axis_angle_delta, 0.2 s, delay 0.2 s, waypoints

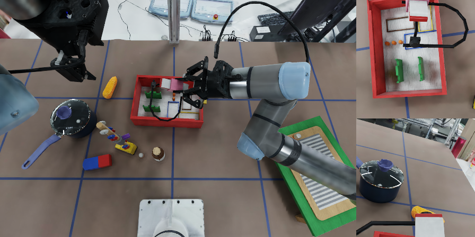R 472 -28 333, 29 80 -53, 94 -13 32, 35. L 469 177 450, 17 -8 -98, -97 12 -18, 87. Camera 188 -20 788, 36 -1 -93, 0 -100 1

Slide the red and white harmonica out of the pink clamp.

right position: 0.0 0.0 0.0; rotation: -0.85 0.45 0.27 0.4; gripper: 0.0
left position: -0.6 -9.8 -4.4; rotation: -0.80 -0.54 -0.25 12.7; gripper: 8.7
